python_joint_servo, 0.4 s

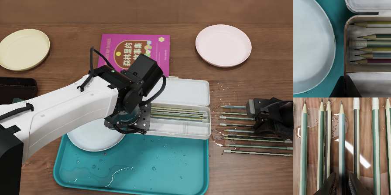R joints -19 120 72 -51 -26 -108, 332 -284 17, 1 47 -88, 100 -5 -1, 15. L joints -35 103 70 -47 -8 -31, 312 61 91, 23 1 -97, -6 -100 -2, 2. Camera 1 -14 729, 52 5 -85, 4 -100 -4
right.servo_j([-0.334, 2.092, 1.258, -0.895, -0.461, -1.888])
right.gripper.move(0.015)
left.servo_j([-0.615, 1.796, 1.226, -0.814, -0.143, -0.533])
left.gripper.move(0.002)

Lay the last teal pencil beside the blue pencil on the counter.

right.servo_j([-0.271, 1.971, 1.504, -1.230, -0.446, -1.811])
right.gripper.move(0.014)
left.gripper.move(0.000)
